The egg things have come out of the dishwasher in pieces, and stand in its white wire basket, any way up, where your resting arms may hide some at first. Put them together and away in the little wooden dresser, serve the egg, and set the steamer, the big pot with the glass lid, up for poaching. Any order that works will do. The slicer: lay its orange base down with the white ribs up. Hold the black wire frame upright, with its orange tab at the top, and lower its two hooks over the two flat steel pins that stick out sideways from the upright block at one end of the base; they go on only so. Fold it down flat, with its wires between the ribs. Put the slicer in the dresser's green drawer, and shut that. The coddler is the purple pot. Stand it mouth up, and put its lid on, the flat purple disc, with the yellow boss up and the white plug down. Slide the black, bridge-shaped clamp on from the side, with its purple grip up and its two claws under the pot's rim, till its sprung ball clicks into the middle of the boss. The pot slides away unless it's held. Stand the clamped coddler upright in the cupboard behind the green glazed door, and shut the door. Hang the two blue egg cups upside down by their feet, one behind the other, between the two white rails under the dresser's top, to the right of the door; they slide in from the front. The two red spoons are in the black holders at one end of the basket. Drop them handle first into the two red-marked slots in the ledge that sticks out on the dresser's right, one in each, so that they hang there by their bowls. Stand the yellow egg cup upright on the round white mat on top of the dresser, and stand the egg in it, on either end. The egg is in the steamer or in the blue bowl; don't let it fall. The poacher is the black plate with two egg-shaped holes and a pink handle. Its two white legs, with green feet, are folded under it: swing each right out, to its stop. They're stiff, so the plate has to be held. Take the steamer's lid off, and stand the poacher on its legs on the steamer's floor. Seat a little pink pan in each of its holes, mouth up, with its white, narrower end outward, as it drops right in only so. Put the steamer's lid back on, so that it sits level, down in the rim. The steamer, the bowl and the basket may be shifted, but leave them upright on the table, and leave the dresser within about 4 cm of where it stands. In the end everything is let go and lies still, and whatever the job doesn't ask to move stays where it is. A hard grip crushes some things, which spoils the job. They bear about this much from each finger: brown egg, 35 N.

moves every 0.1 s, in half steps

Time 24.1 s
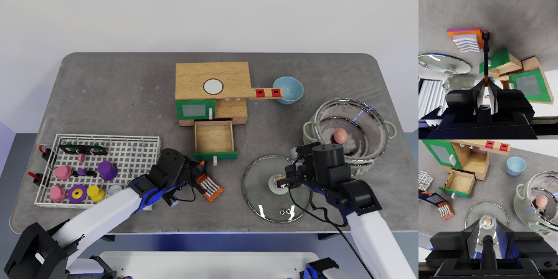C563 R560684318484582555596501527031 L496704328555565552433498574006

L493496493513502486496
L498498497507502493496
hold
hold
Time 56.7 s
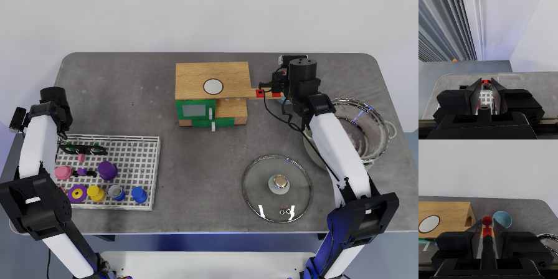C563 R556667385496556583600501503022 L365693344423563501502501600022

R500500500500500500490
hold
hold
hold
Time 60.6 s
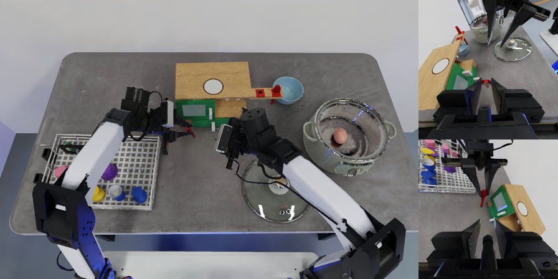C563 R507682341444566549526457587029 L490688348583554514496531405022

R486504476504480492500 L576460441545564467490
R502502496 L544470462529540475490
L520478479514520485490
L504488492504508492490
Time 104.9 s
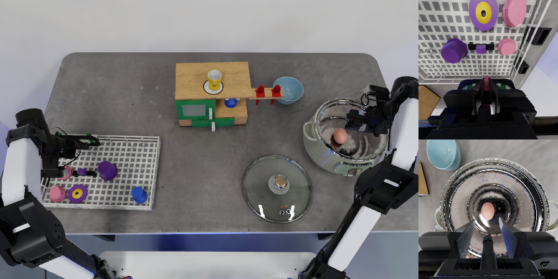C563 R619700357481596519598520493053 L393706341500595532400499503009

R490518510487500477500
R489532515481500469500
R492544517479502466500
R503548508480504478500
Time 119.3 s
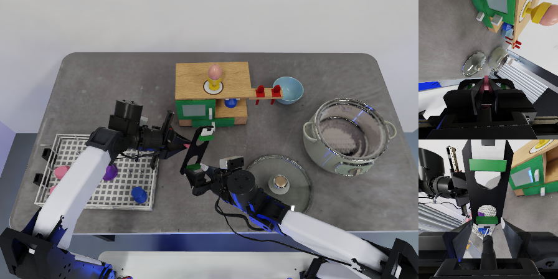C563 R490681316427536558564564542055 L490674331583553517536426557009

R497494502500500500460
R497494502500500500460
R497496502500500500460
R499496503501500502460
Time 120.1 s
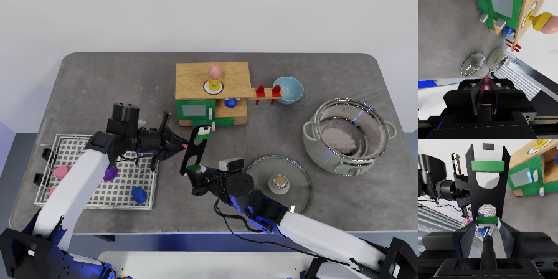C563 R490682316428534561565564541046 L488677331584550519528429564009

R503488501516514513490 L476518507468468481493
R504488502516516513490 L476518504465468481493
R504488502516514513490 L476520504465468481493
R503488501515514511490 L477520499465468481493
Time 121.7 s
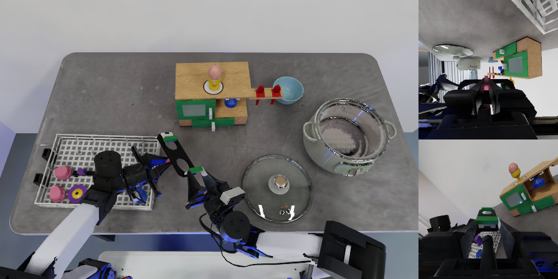C563 R491681314449495586564564541046 L475692326579536550447498585009

R503496498508506504490 L498512487483488490493
R502496499 L500506493488492494493
L499504496492496496493
L498504497493496497493
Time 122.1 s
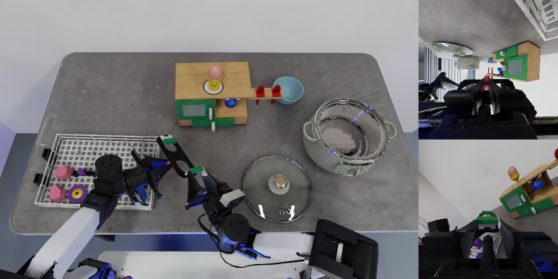C563 R492681314451492587564565541046 L475693325578536551445502583009

L498504497493498497493
L498504497493498497493
L498504497494498499493
L498504497494498499493
L499504498
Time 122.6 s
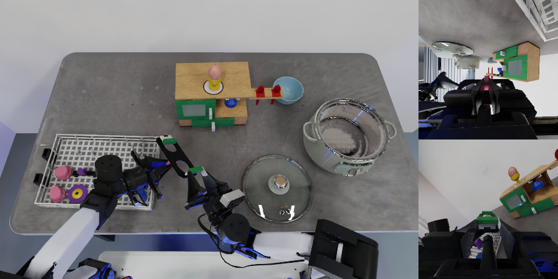C563 R492680314451492587564565542046 L475693325578536551444503583009

L499504498
L499504498
hold
hold
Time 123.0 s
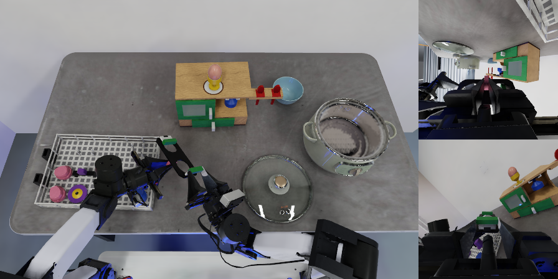C563 R492680314452492587564565542046 L475693325578536551444504583009

hold
hold
R500500500500498500517
R500502500500498500517
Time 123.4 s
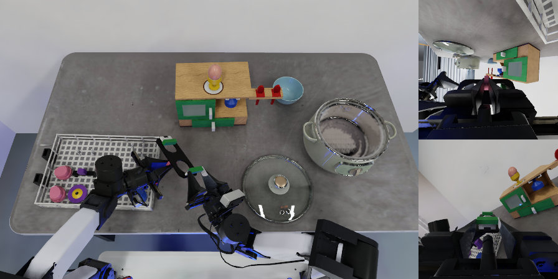C563 R492680314451492587564565542053 L475694324578537550444507582009

R499502498499498498515
R500506500 L500490507508500502493
R500506500 L500490507510500500493
R500504500 L500492507507500500493
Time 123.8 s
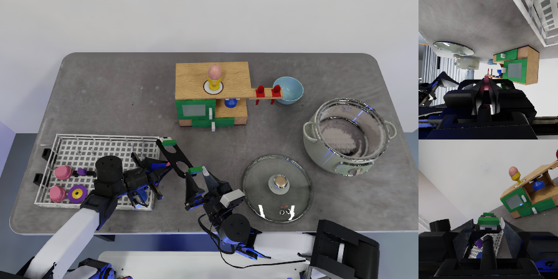C563 R492680314451492587564564542061 L475694324578537551443507582009

L501494504
R512502479
R525504459
R535472481491490494500 L508494504520516518493
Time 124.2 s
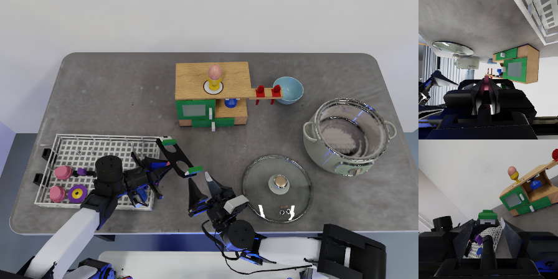C563 R495680310449494586564564542061 L475693325578537551444504583009

R540442516485480489500 L517488508537534536493
R539448522479478488500 L524486503549548546493
R531482510476478483500 L525490495552556547493
R517502500482486488500 L525488490555560545493
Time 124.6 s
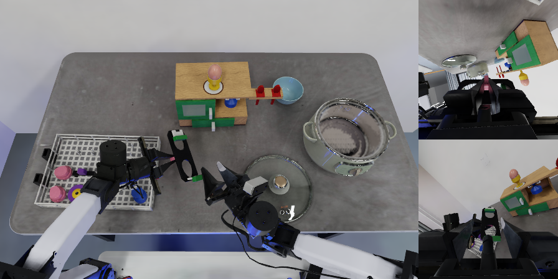C563 R502670313440505580563565543061 L479690327579545541473465590009

R504506499491494494500 L525486487557562544493
R496506498 L526484485556566539493
L522484482557568536493
R500494500 L520484479552564530493
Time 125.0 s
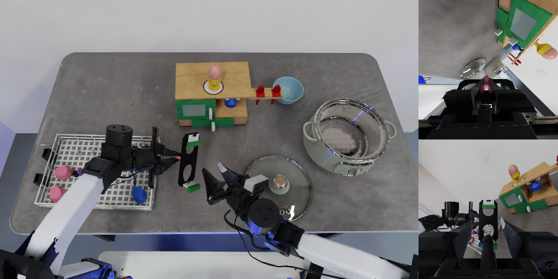C563 R502672313439509578564565542061 L483685327581552528518434573009

R501492502 L517484476548558523493
R500494500 L512492482526536513493
R500496500 L505500487511518505493
L503504491500508500493
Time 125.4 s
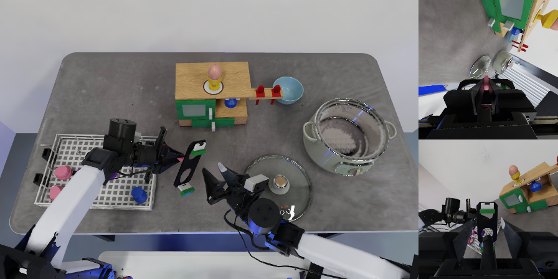C563 R502671313439509578563565542061 L484684325581555521536425556009

L504502492
L503500493
L504498495
L502500496
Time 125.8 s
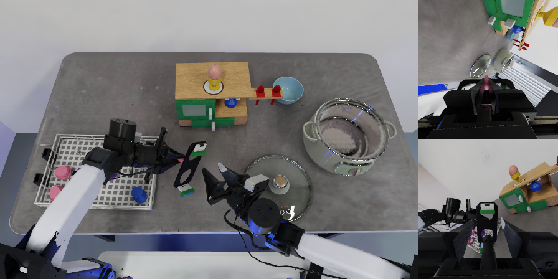C563 R502671313439509579563565542061 L485684324581555520537426556009

hold
hold
hold
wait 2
R484502519503500501500
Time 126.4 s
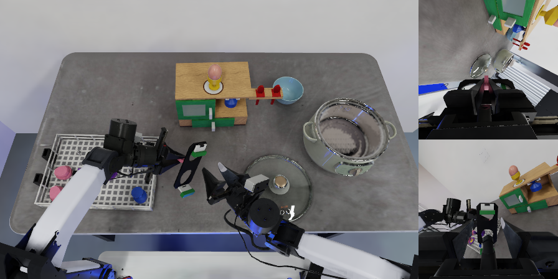C563 R502671313439508579563565542061 L485684324582555519537426556009

R468504539
R462506548506500501500
R461504546
R472502534
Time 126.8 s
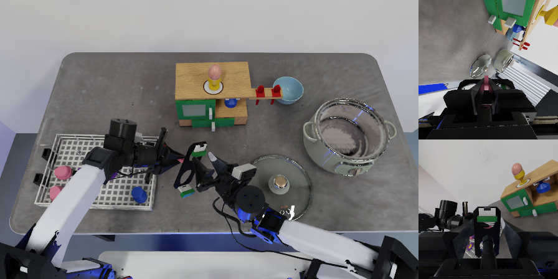C563 R495672322439507579563565543061 L485684324582555519537426556009

R480500521
R491500508
R497504502
R498504501501500497460
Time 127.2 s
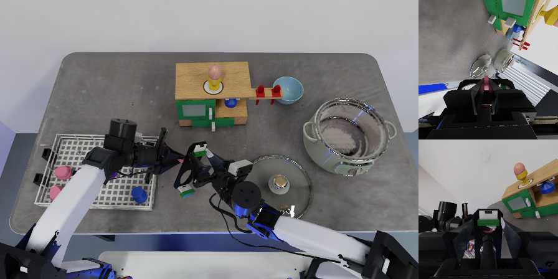C563 R494672323439506579563565543055 L485684324582555519537426556009

R498504501501500497460
R498504501502498499460
R498502501502498499460
R496502498502498499460
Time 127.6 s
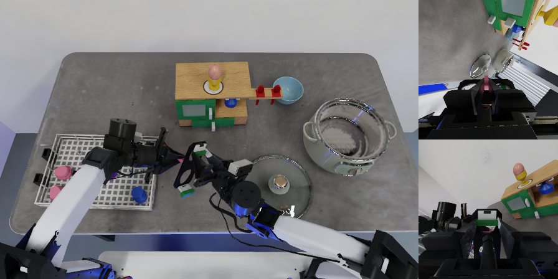C563 R494672324440506580563565543046 L485684324582555519537425556009

R498502497500498500460
R499502498495494496490 L497498509511510509493
R501502497490488492490 L492496520521520517493
R498504494488484489490 L488494525529528521493
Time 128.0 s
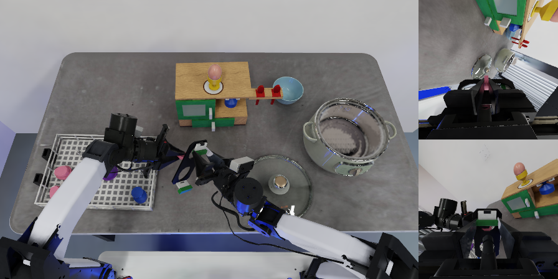C563 R495671324437509578563565543046 L484682327580557518545424546009

R496508491485484489490 L488496525530530523493
R499508491485484489490 L489494522530530523493
R499508491485484489490 L490494524530530523493
R499508491485484489490 L491492523530532523493
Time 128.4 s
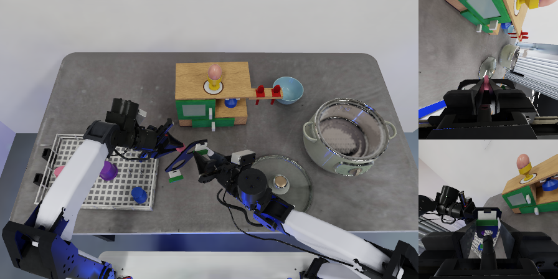C563 R495671324432518571563564544046 L483680332575564515561424522009

R499506491483486490490 L494490523530532523493
R499506491483484490490 L496488522530530523493
R500506493484484491490 L499488520530530523493
R502506492486484490490 L502486520530530523493
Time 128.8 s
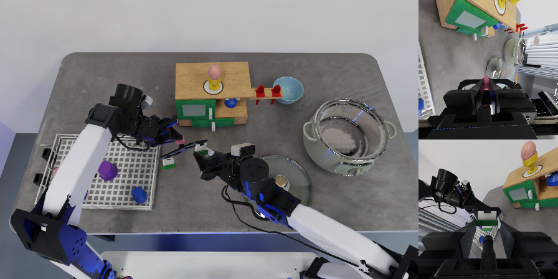C563 R495671323427528563563564544046 L482677337568572514573431496009

R502504492486486490490 L505484521530532523493
R502502492485486489490 L505482518530532523493
R502504492483486490490 L507482517530532523493
R502504492484486491490 L509484516530530523493
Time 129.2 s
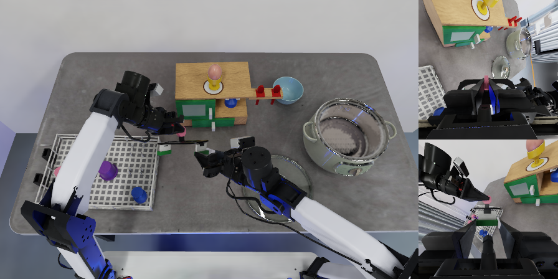C563 R496671323425538554563564544046 L484673341561577516577445469009

R503504493484486491490 L510484515529530521493
R501502494487488492490 L509484513525528519492
R501502494488490494490 L510486510521524517492
R501502494491492494490 L507492507516518513493
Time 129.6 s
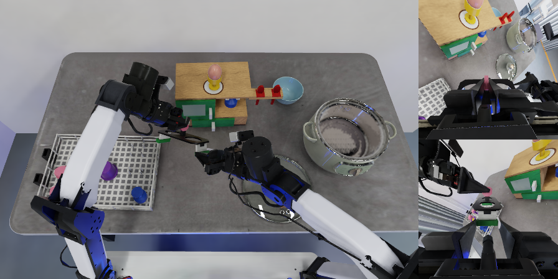C563 R496670322423544546563564543046 L486669343556581518576459450009

R500504493492492496490 L505496507515514511493
R499506496495496496490 L501500504508510509493
R501504497 L498504504506506505493
R501502497 L497506502503504505492
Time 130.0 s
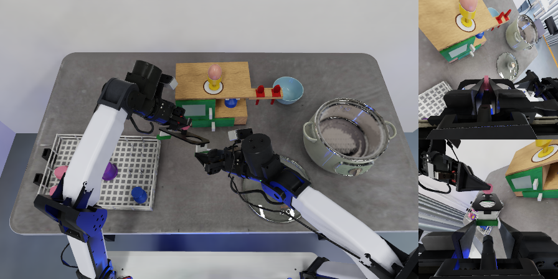C563 R496671322423546544563564543046 L487669343555582519575462445009

L497504502503502505493
L495502503505502504493
L496504505505502504493
L496502505
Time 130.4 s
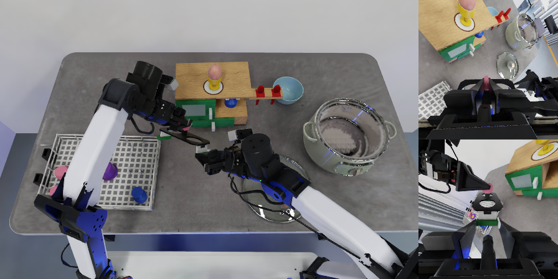C563 R496671322423547543564564543046 L487669343555582518574462445009

L495500503
L495500503
L493500505
L496500505
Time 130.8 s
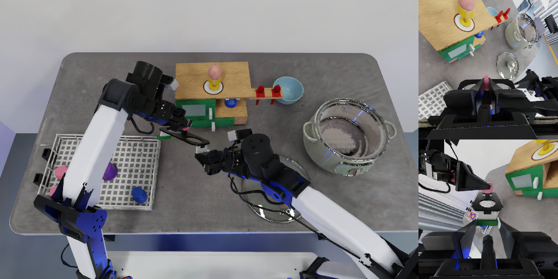C563 R496671322423547543563564543046 L487669343555582519574463444009

L496502505
L496502505
L495502503
L495502503
L495502503
L495502503
L495502503
L495502503
L495502503
L495502503
L497502502
L497502502
L497502502
L497502502
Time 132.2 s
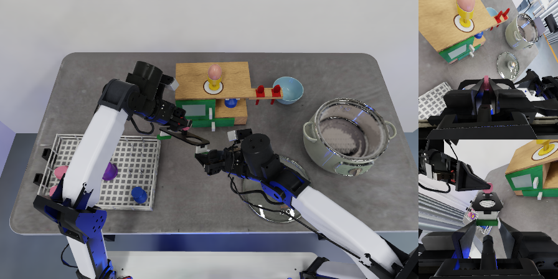C563 R496671322423547543563564543046 L487669343555582519574464443009

R500500500500500500517 L497502502
R500500500500500500517 L497502502
R500500500500500500515
R501506502 L528490481489504484492
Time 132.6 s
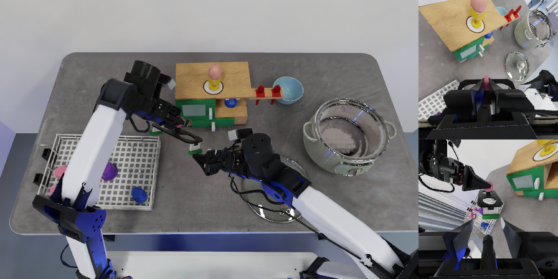C563 R496670321422546543562565544061 L482671346547585525578473444009

R501508502 L533488477488506482492
R501508502 L528490481490506485493
R501506502 L518494488493504490493
R523494491 L512496492495502493493
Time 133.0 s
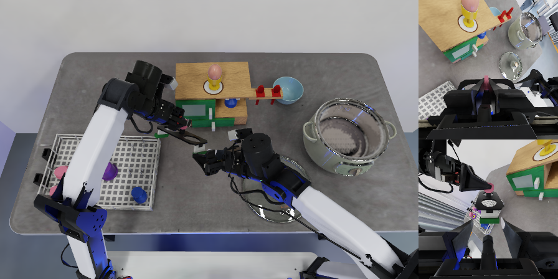C563 R496670321423547543563565543062 L485669344552583520575466444009

R544482479 L505498497
R585494493506508484500 L529532500508522487492
R609516510508514470500 L554562504519542478493
R633544520509518453500 L564580497532556468492
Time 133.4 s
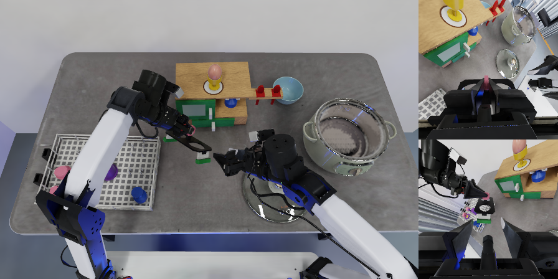C563 R513669322431553550572556541062 L491680343562578513563462432009

R642552519507520444500 L564574487540562463492
R647554506504516442500 L553568468545562459492
R648552493499514442500 L546568454548560457492
R646548475494512441500 L533564431550556456492
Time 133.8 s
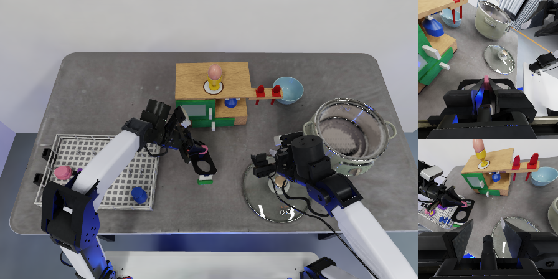C563 R540678324460571559591526531062 L499698335581559502525468409009

R640544464491508441500 L524558418553556454492
R609534464490504454500 L509548397554554451492
R578524468489502466500 L500544384555550450492
R537512479493500483500 L498538419541534464492
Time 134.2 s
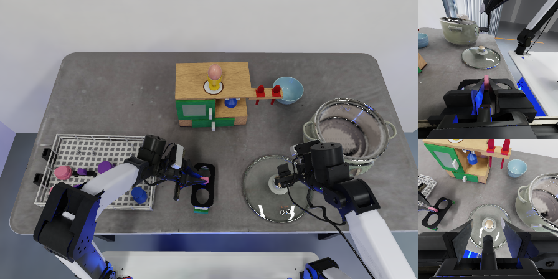C563 R559683318483581556596502526062 L500711315592537488491492401009

R514506488497498492500 L500534461529520478493
R504500495 L502526492515508490492
R502500496 L499524496505504494493
L502508499
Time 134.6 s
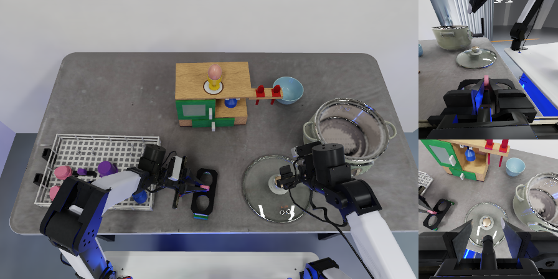C563 R560683318484582555596500527062 L500715312594532486484502401009

R499500496
L498504501501498502520
L497504499501498502521
L497504499501500502516
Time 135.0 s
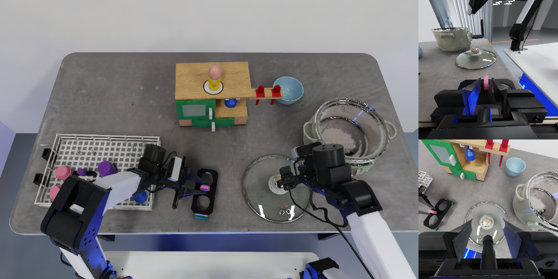C563 R560683318484582555596500527062 L500715312594531486484503401027

hold
hold
hold
hold
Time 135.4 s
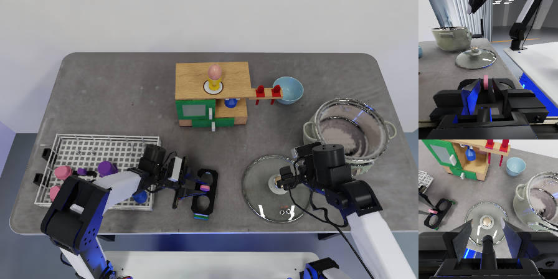C563 R560683317484582555596501527062 L500716312594531486484503401028

L482476502
L467448505
L443422523495488506500
L427412531486478515500
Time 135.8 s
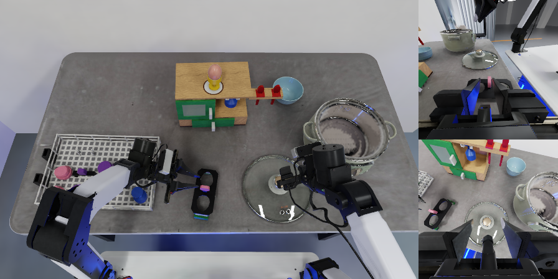C563 R560683317484582555596501527062 L492705316594534491490501401028

L406420533475464524530
L394432529468456532531
L386468532461448534518
L384498539459442536500
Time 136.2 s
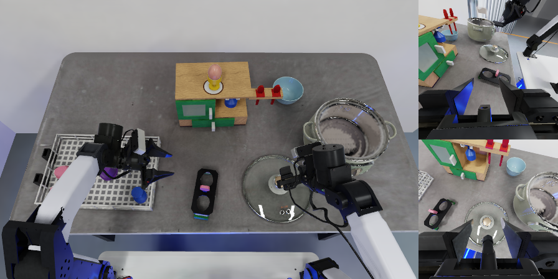C563 R560683317484582555596501527062 L472694324585552511521485403058

L376530542455438536500
L370540544456436535500
L363546534457432532500
L359546524456432531500
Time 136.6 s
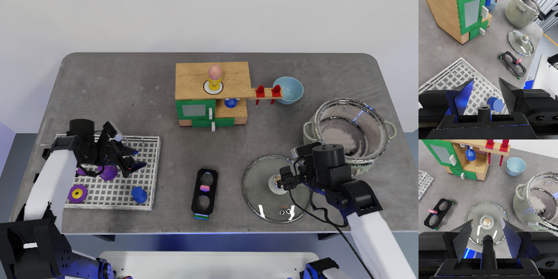C563 R560683317484582555596501527062 L446702332563573525563471428058

L357538511457430529500
L354536499458430527500
L352530483459428526500
L351528471459428526500
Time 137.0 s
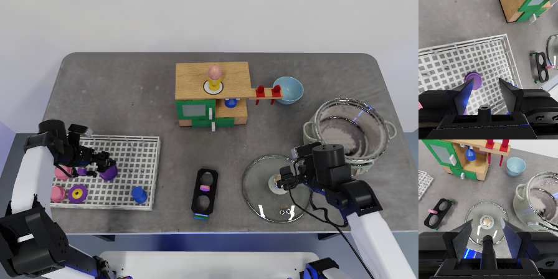C563 R560683317484582555596501527062 L418708331536589527592472472058

L354522457459428526500
L357518448461428524500
L363512432461428524500
L366508422461428524500
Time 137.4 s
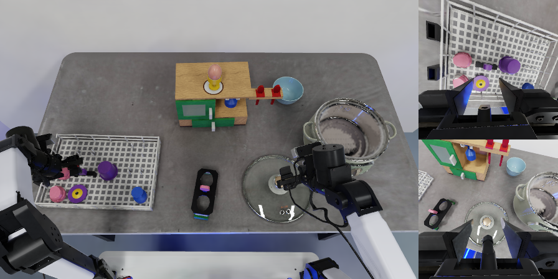C563 R560683317484582555596501527062 L391711320511598514597486521058

L391504427469440522500
L417502436474452518500
L459498465485474510500
L484498487493488505500
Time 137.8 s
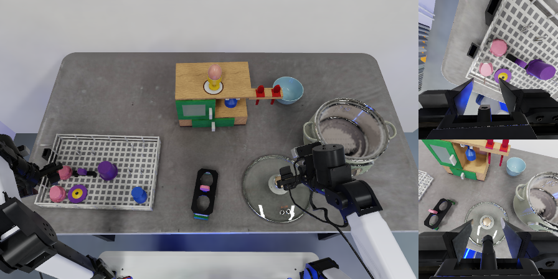C563 R560683317484582555596501527062 L377712310499600501589500546058

hold
hold
hold
hold
R467496537509488513500 L498526501
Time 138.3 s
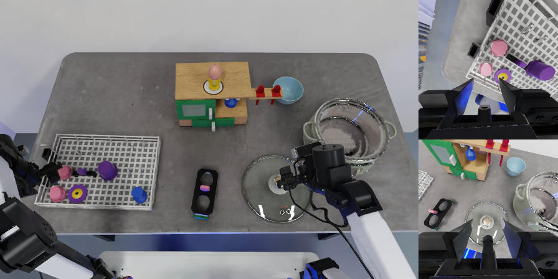C563 R560683318483582555596501528062 L377712310499600501588500547058

R435490574519476524500 L498552501
R408478600530464533500 L498566504500498500500
R402470604537458536500 L496564508
R404466597540454533500 L496546508
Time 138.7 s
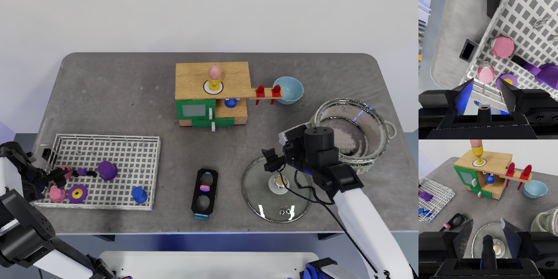C563 R544681335456566560586513549062 L377723310500600500588500548058

R408464588543452531500 L496530505
R413464572545452527500 L496512505
R420466560545452527500 L499506503
R429470544548450523500
